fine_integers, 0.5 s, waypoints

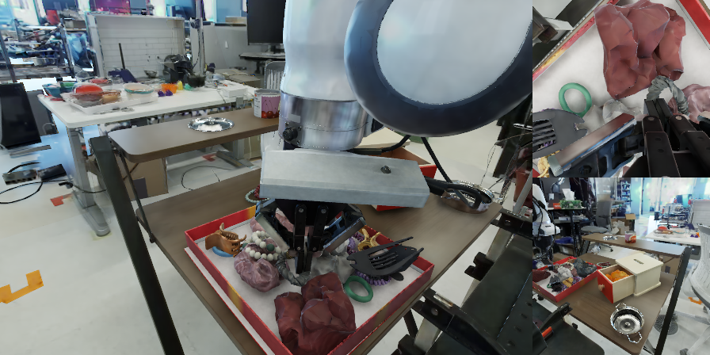R 484 197 58, -2 2 -100, 62 79 0, 7. Camera 278 428 336, 69 -55 -46, -61 -79 4
48365,19686,5756,-10161,-29468,-203,656

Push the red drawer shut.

48827,19759,5311,-10321,-29623,-16,2156
